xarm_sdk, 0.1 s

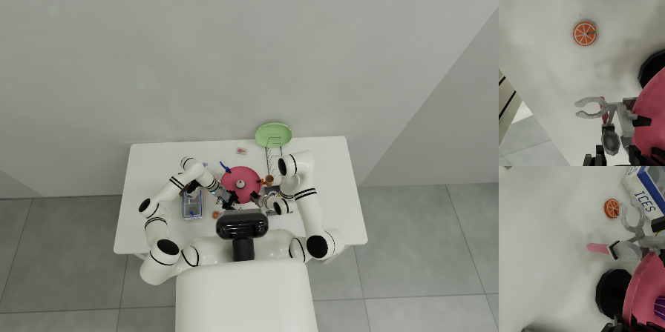R 323 -58 115, 43 32 -84, 67 51 54, 6. L 283 26 159, -20 -44 -87, 89 -45 2, 32. Camera -187 -10 1438, 46 -3 -89, -9 -100 -1
right.set_servo_cartesian([323.1, -58.5, 115.1, 147.5, 0.4, 127.1])
right.set_gripper_position(76)
left.set_servo_cartesian([283.5, 25.8, 159.5, 178.7, 29.0, 62.7])
left.set_gripper_position(400)

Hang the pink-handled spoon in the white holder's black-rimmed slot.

right.set_servo_cartesian([323.2, -58.5, 115.1, 147.6, 0.4, 127.1])
right.set_gripper_position(0)
left.set_servo_cartesian([289.8, 36.5, 180.0, 178.6, 29.0, 62.1])
left.set_gripper_position(394)
